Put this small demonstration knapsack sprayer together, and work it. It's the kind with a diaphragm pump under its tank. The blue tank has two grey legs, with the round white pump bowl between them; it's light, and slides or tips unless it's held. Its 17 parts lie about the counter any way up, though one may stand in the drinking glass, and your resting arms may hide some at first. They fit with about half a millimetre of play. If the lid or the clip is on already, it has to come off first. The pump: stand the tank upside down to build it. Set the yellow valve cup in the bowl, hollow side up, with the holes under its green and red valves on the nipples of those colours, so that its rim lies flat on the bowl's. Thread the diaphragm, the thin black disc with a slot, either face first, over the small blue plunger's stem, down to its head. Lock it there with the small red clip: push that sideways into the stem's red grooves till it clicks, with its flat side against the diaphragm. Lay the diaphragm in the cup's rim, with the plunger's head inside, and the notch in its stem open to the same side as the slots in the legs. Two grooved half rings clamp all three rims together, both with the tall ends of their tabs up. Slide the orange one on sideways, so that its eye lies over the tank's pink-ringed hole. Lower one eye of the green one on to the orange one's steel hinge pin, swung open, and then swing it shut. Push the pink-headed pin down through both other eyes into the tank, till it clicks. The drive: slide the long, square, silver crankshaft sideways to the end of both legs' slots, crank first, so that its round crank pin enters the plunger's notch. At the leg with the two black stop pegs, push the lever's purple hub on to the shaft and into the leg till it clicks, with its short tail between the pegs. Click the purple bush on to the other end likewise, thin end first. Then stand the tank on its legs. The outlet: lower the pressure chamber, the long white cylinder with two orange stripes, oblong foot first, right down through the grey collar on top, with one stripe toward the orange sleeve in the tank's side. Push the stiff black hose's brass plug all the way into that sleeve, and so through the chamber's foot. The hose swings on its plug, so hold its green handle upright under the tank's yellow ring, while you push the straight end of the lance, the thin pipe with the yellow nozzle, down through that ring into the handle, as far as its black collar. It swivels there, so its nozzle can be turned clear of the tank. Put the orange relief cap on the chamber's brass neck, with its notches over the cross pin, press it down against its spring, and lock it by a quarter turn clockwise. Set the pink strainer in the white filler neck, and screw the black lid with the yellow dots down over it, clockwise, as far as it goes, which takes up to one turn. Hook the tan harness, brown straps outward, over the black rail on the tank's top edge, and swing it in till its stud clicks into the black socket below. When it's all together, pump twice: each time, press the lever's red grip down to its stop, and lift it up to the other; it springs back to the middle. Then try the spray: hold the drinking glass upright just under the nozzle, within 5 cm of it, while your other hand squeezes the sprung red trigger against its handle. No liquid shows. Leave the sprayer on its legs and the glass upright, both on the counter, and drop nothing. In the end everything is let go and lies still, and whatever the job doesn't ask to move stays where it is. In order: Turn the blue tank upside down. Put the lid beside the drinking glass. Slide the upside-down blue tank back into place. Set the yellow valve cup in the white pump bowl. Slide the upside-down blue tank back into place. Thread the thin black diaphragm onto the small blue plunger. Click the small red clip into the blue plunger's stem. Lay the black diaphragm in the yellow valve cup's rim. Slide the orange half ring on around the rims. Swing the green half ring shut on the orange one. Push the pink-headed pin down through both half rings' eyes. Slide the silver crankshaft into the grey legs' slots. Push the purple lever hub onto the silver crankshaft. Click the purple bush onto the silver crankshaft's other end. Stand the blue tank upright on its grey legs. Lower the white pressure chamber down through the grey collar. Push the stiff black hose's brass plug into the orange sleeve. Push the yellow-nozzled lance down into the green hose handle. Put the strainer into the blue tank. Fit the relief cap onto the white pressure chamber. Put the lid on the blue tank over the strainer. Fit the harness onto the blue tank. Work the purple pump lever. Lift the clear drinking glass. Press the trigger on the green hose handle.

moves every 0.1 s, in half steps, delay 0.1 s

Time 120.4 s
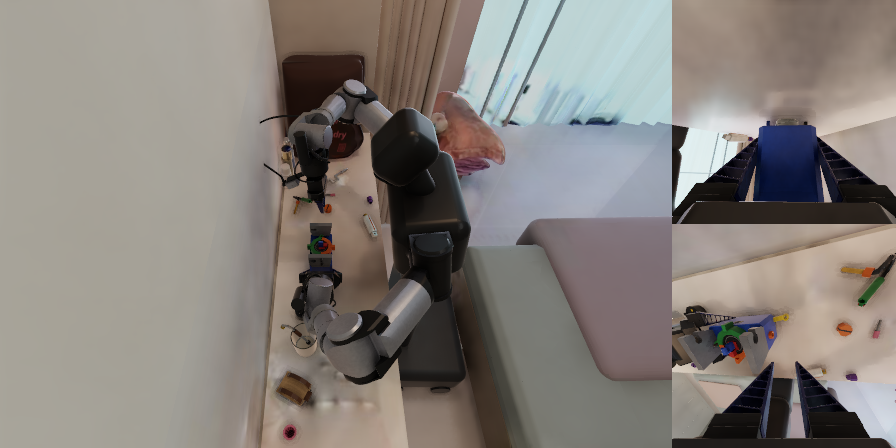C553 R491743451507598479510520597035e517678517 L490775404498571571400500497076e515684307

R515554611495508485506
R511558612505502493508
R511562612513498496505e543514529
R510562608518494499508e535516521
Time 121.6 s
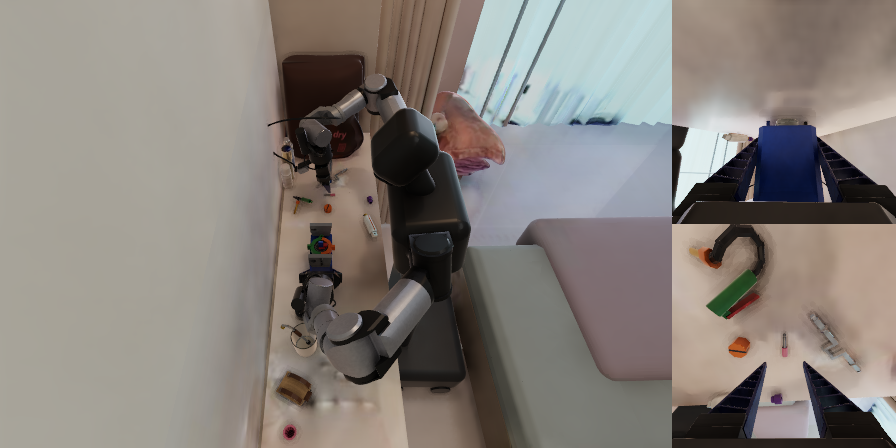C553 R495769499510599499504500600055e537681530 L490775404498571571400500497076e515684307

hold
R500512500500500500485
R502522500500500500485
R504526499500500498476
R504526501500502498484
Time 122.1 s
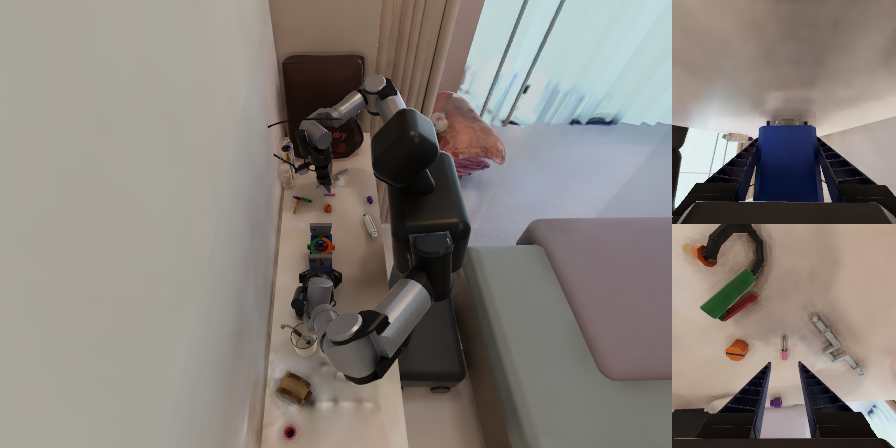C553 R495772499510599500504500600035e536682530 L490775404498571571400500497076e515684307

R504536499500502500491
R506544501
R508532500
R504518499
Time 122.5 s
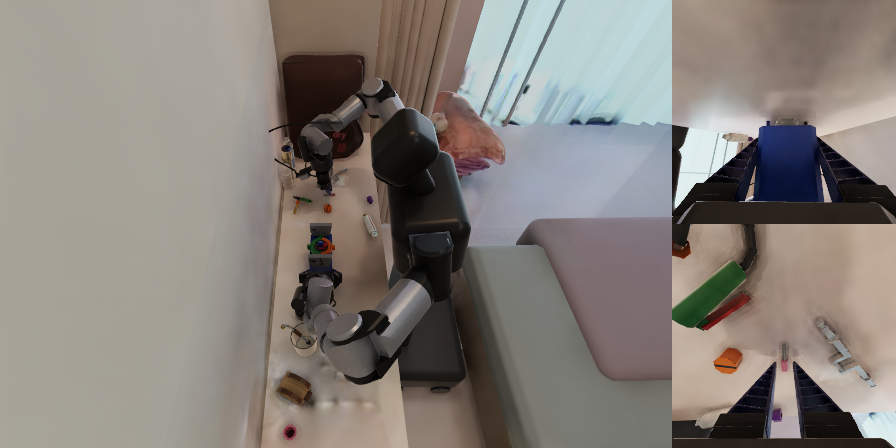C553 R496779499510599499504500600026e536684530 L490775404498571571400500497076e515684307

R500506500
hold
R500502500500500498474
R500502500500500498474
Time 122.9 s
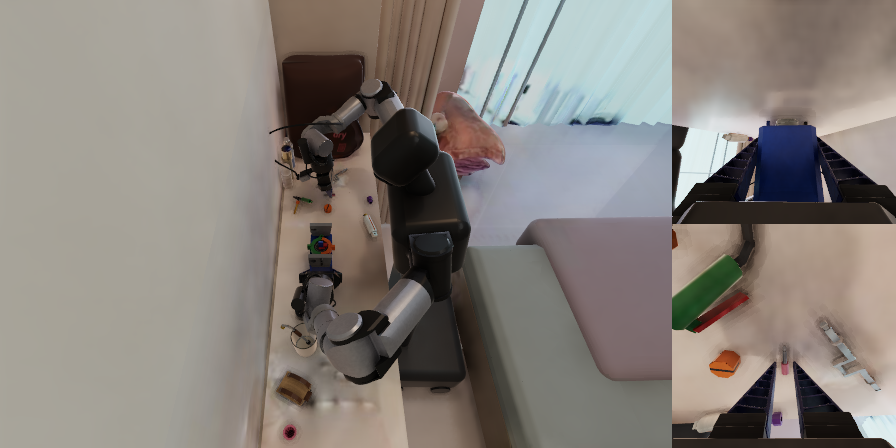C553 R496780499510599499504500600013e535685530 L490775404498571571400500497076e515684307

R502500500500500500488
R502500500500500500491
R502500500500500500491
R500500500500500500491
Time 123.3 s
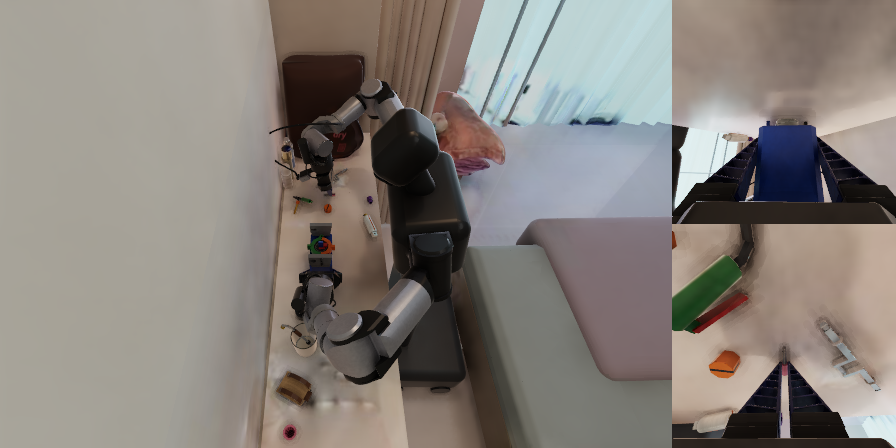C553 R496780499510599499504500600010e535684530 L490775404498571571400500497076e515684307

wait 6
R501468496 L500500500500500500524
R502436490500502500491 L500500500500500500524
R502426449498516502491 L501472474498500500521
R509436412494530501491 L503446443
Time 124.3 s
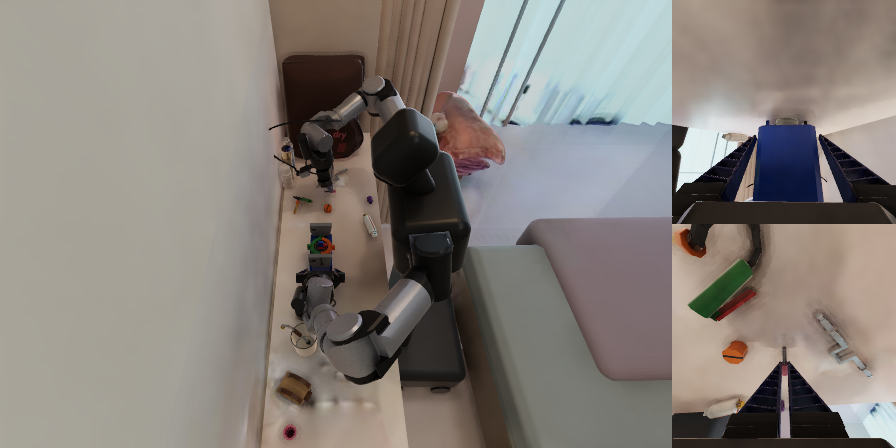C553 R497770495511599498511501599010e535682530 L490773403498571570400500497099e518680306

R511442388492534500491 L511420441488506510495
R512442382494536501491 L524408452478512518495
R513440378490536498491e462518485 L539390469464524530485
R513440380487536495491e459524482 L545384476452530538488
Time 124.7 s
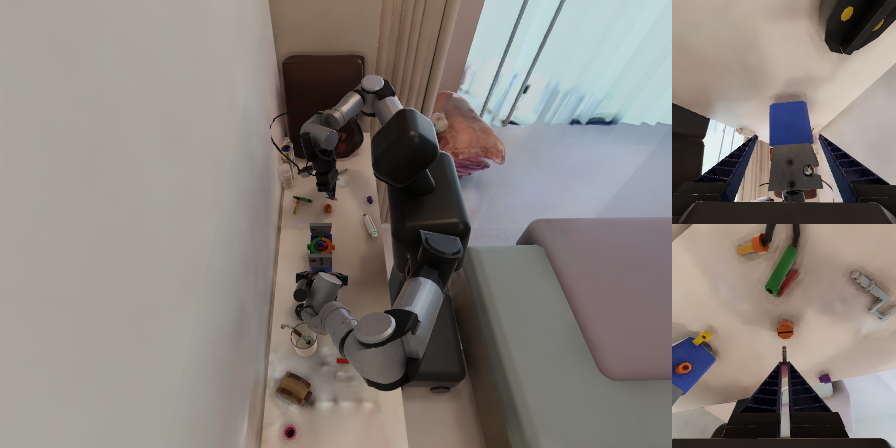C553 R500758471510599490539506592010e531682528 L494755391495581559401490505090e529666302

R511434382478540486491 L548374495456552547481
R506428385470544476491 L545374509466570550487
R497424389461548468491 L534392537480584549482
R496422391456548463491 L525408560491596549488
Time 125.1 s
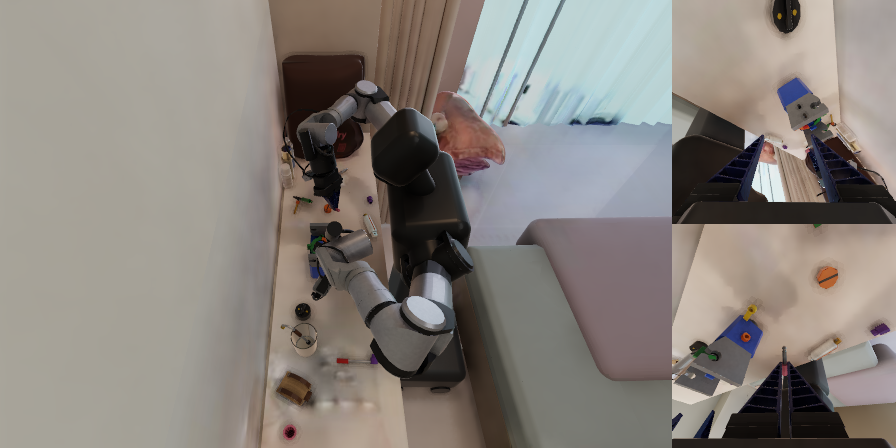C553 R502744446519592465568513572010e525686525 L503731393487590542424464554067e536653305

R497432389450544464491e502538502 L511430580497598548484
R500444386445538469491e511552508 L505444593501596547489
R506462383439530478491 L501474557501554525494
R511476382434524485491 L499492516501512506500
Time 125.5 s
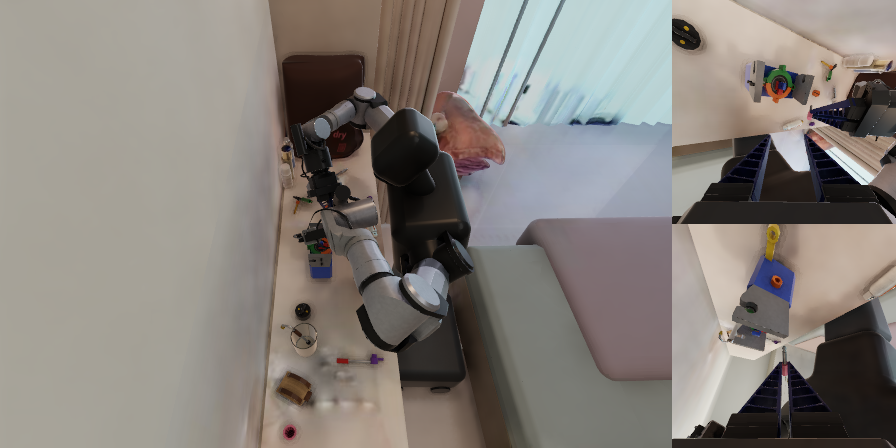C553 R501732422521564426588519543010e526693525 L505719409489587549481450584051e532648312

R513492433461512490491
R509500483491502494491
hold
hold
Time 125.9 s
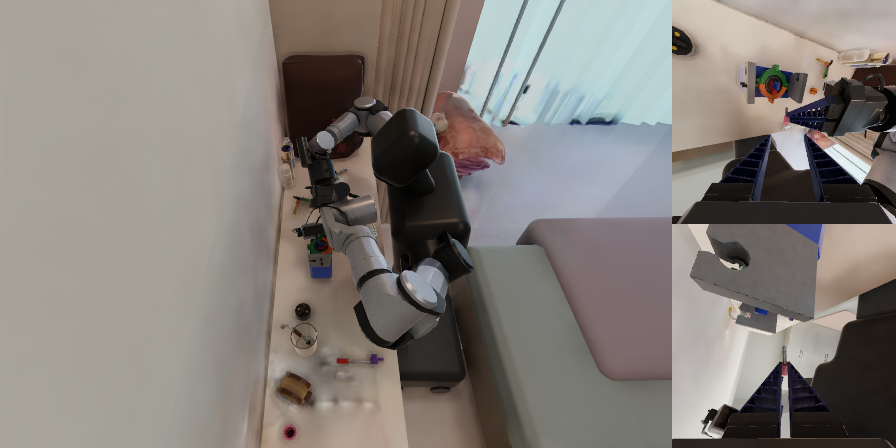C553 R503731414520550416591522535010e528701526 L505719409489587549480450584051e532647313

hold
hold
L497510504500500500487
L497518507500500500487
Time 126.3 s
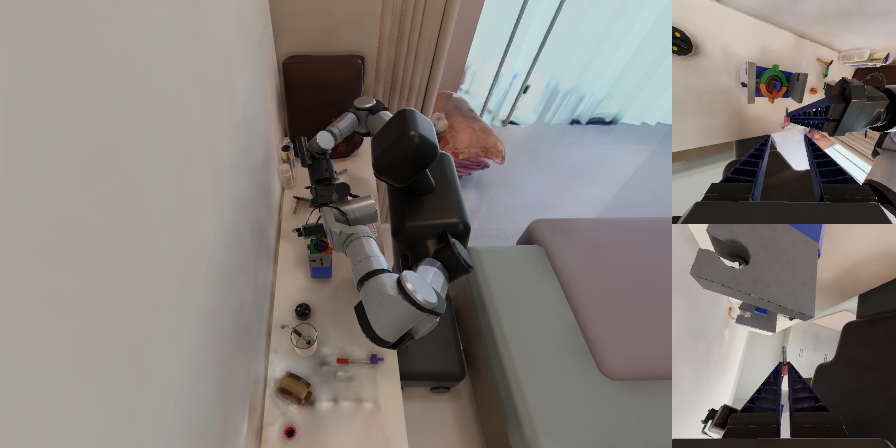C553 R503730414520550416591522535010e528701526 L504720409488586549481450584046e531647313

L498522510500500498480
L498522508502500498486
L495532515500500498492
L496544522
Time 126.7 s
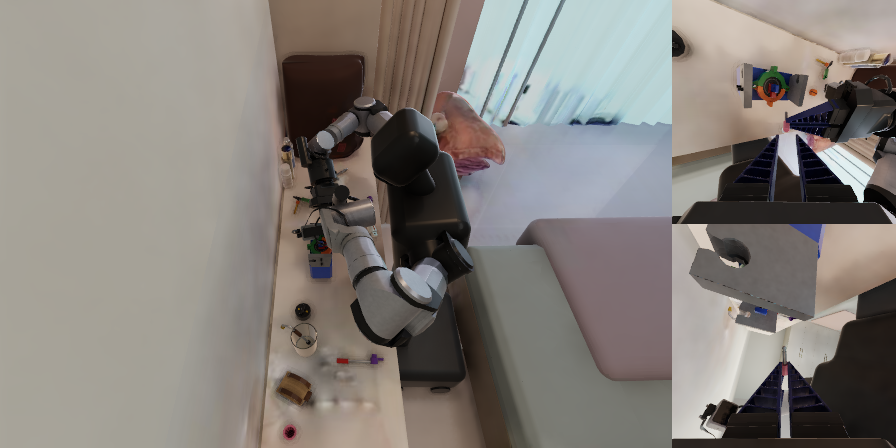C553 R503730414520550416591522535010e528701526 L503724411488586549481449584026e529647315

L499534516
L501518506
L500506502
hold
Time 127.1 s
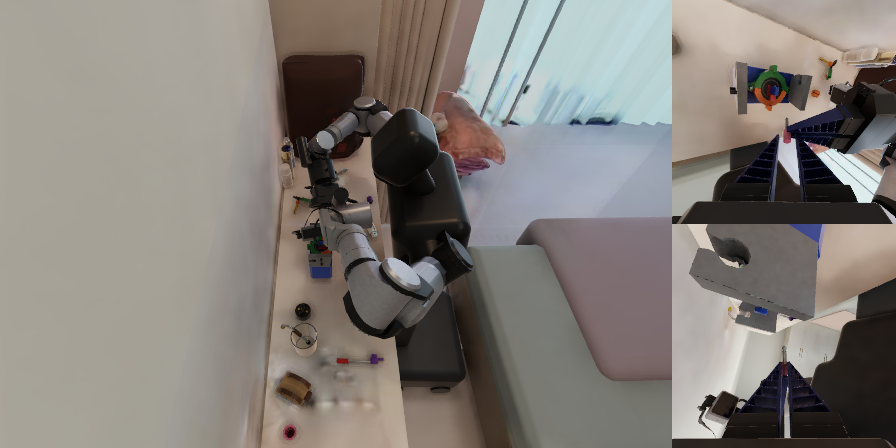C553 R503730414520550416591522535010e528701526 L503729414489586549481450584026e526646318

L500502500500498500474
L500502500500498500474
L502502500500500500487
L500502500500500500491
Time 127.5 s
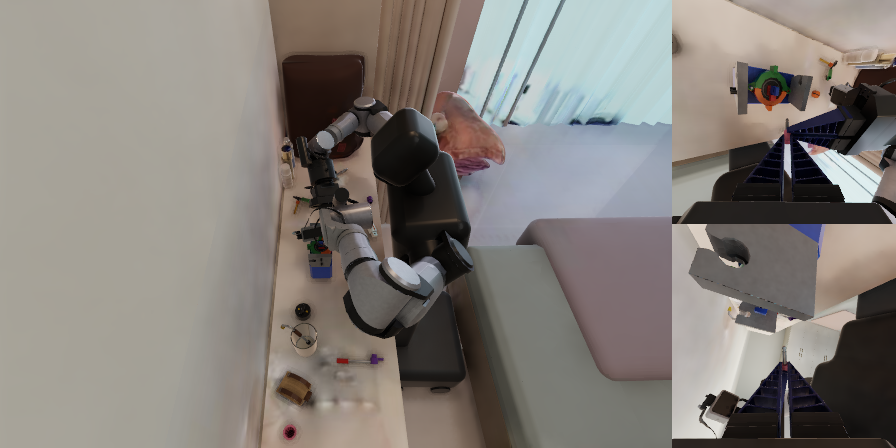C553 R503730414520550416591522535010e528701526 L503729414488586549480450584010e526646318

L500502500500500500491
L500502500500500500491
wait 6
R500500498500500500514
R500500498500500500514
R500498500500500502511
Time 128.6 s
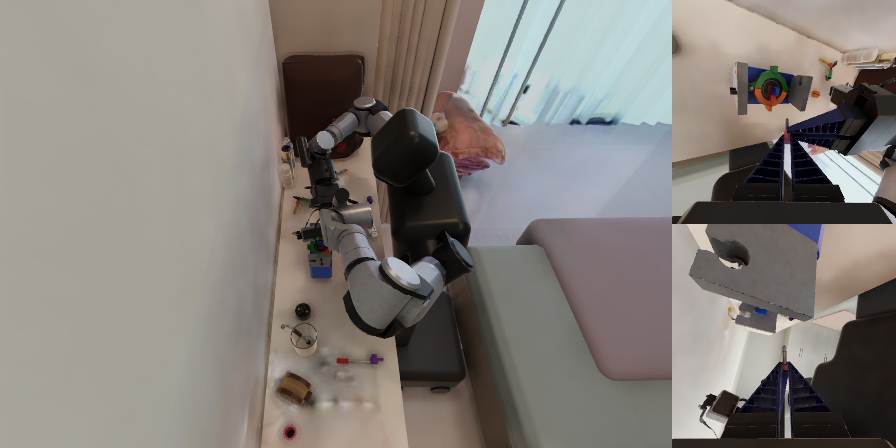C553 R503730414520550416591522535021e528701526 L503729413488586549480450584010e526646318

hold
hold
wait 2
R491480537
R481458576
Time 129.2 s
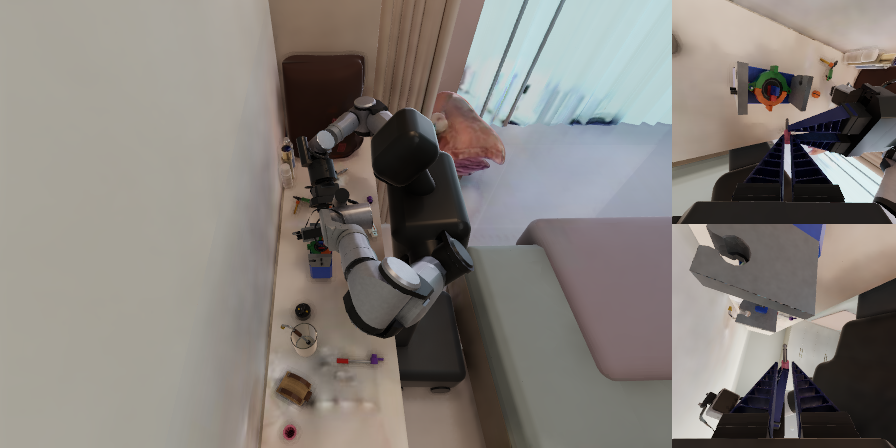C553 R503729416521550416591522535022e529699527 L503729414488586549480450584010e525646320

R459488586507508495521 L486500511496464479491
R448528578512514490521 L472500521492426458491
R455552565512518488532 L460500527490412455491
R461562554514520490522 L458502527490412457491
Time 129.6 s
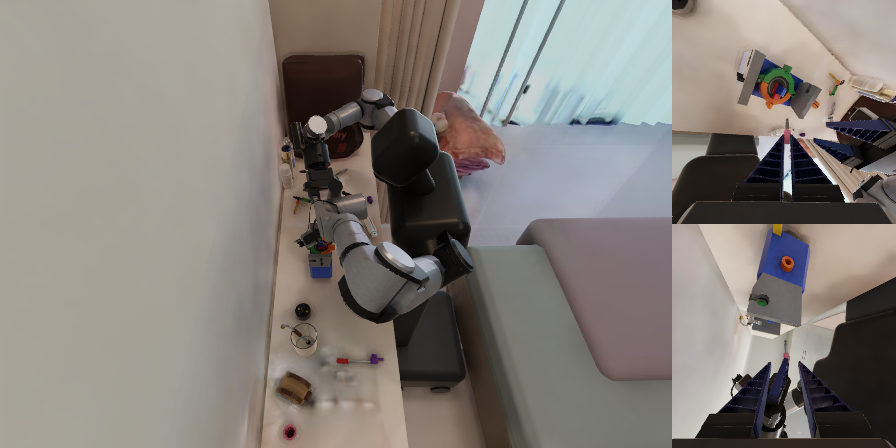C553 R494731432516554418594516529051e534695530 L499730417491591540435464567011e523642329

R472574537516522493532 L458506527490412459491
R479576526518524493522 L458508529489412461491
R494580491525532485532 L462518527490422468491
R502580460533538478522e485502493 L466526526491432472491
